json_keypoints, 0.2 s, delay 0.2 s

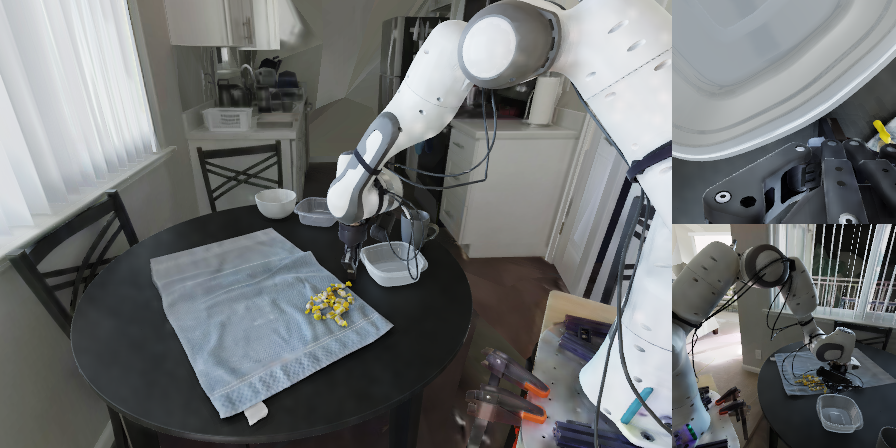R 599 -133 19, 0 0 -100, -28 96 0, 0. Camera 170 598 567, 50 -76 -42, -83 -55 0
{"arm": {"points": [598.9, -132.3, 138.5, 601.7, -142.3, 18.6, 596.2, -123.1, 18.5]}}

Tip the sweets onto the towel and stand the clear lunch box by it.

{"arm": {"points": [605.6, -136.4, 135.1, 608.1, -145.5, 15.1, 602.0, -126.4, 15.2]}}
